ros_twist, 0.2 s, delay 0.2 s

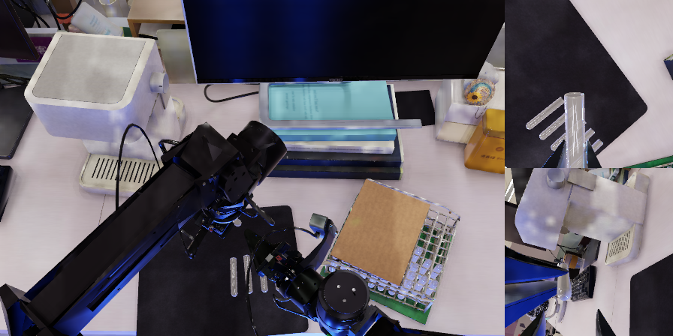R 325 30 168, 73 68 -6, 19 -29 -94, 31. L 364 81 182, 30 13 -94, 83 -53 19, 10. Camera 3 -1 866, 54 4 -84, 2 -100 -4

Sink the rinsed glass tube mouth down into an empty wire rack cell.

right_twist: {linear: {x: 0.014, y: 0.024, z: -0.001}, angular: {x: 0.34, y: 0.07, z: -0.25}}
right_gripper: {position: 0.032}
left_twist: {linear: {x: -0.003, y: 0.001, z: 0.000}, angular: {x: 0.00, y: 0.00, z: 0.00}}
left_gripper: {position: 0.004}
